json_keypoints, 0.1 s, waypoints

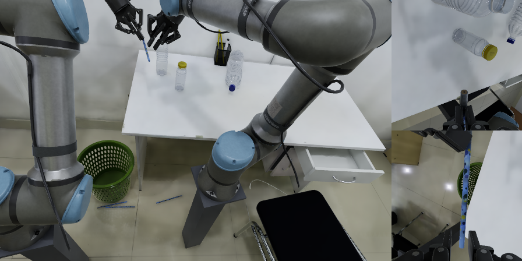R 445 -143 1011, 0 50 -86, 0 -86 -50, 22. L 561 -115 977, -47 -51 -72, 0 -82 57, 6. Camera -332 0 1478, 58 -29 -76, -28 -95 15
{"right": {"points": [445.3, -203.7, 1114.7, 445.1, -125.3, 1021.5, 445.2, -161.2, 1000.5]}, "left": {"points": [617.3, -54.5, 1064.1, 560.7, -125.9, 984.9, 560.7, -104.6, 970.0]}}

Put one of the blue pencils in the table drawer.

{"right": {"points": [442.1, -197.4, 1089.7, 441.7, -119.0, 996.5, 441.9, -155.0, 975.5]}, "left": {"points": [616.4, -54.0, 1064.6, 559.7, -123.0, 983.8, 559.6, -106.5, 972.2]}}
